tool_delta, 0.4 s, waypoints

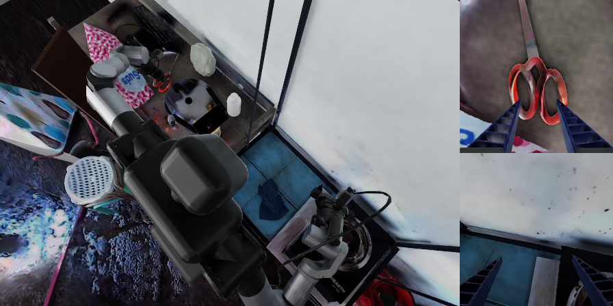R 417 956 133, 45 57 68, 83 1 -56, 103. L -374 1102 758, 17 95 26, 85 -1 -52, 55. Camera 1196, 0 95 30, 100 0 0

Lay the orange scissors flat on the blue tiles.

L500500500500500500501
